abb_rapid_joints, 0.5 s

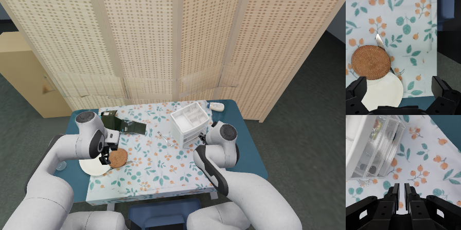R joints 10 -41 -18 -167 -10 149 -6, 393 -274 262, 38 8 -92, -55 -78 -29, 9. L joints -1 -41 0 -155 0 113 45, 327 247 295, 0 0 -100, -100 1 0, 85. Camera -92 -69 1140, 62 -2 -78, -4 -100 -1
T_ROB_R: MoveAbsJ [10.0,-40.9,-18.4,-166.5,-10.1,148.7,-6.5], vmax, fine, tool0;
T_ROB_R: g_MoveTo 8.6;
T_ROB_L: MoveAbsJ [-1.0,-41.1,0.3,-154.7,0.0,113.5,45.1], vmax, fine, tool0;
T_ROB_L: g_MoveTo 84.9;

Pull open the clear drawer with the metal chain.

T_ROB_R: MoveAbsJ [56.0,-27.5,-76.2,-165.9,-18.0,185.3,-67.9], vmax, fine, tool0;
T_ROB_R: g_MoveTo 8.2;
